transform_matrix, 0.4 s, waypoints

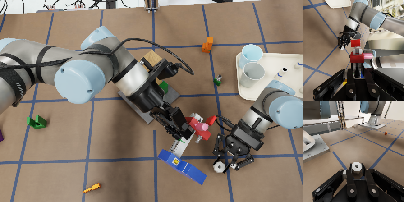R 281 -221 20, -62 53 -57, 66 75 0, 34. L 333 -84 243, -54 -64 -54, -36 -41 84, 27. Camera 170 -22 809, 41 3 -91, -2 -100 -4
right matrix: -0.431 0.656 -0.620 0.281 0.380 0.755 0.535 -0.221 0.819 -0.005 -0.574 0.020; gripper: 0.034
left matrix: 0.759 -0.360 -0.542 0.333 -0.651 -0.409 -0.640 -0.084 0.009 0.839 -0.545 0.243; gripper: 0.027

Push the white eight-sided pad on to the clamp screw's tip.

right matrix: -0.272 0.717 -0.642 0.280 0.378 0.693 0.614 -0.217 0.885 -0.076 -0.459 0.084; gripper: 0.000
left matrix: 0.759 -0.360 -0.543 0.332 -0.651 -0.408 -0.639 -0.084 0.009 0.839 -0.544 0.243; gripper: 0.000
